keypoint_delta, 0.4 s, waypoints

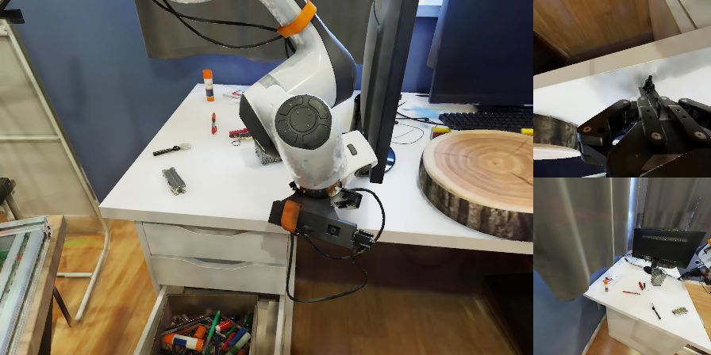R 130 467 579, 25 81 54, -90 0 43, 10. Camera 490, 0 57 82, 100 0 0

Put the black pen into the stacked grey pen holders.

R431324559485512486499519466
